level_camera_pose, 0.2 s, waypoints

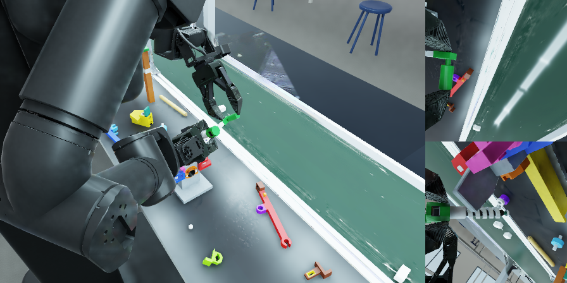R -7 571 684, 33 42 85, -45 -72 53, 29. L 53 551 732, 45 75 -49, 69 -64 -35, 55. Camera 717, 0 66 75, 100 0 0
R498643421533542585455428553029 L513638433545575451569436465055

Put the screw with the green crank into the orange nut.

R499641421533541585455427552000 L513637431545574450569436466014
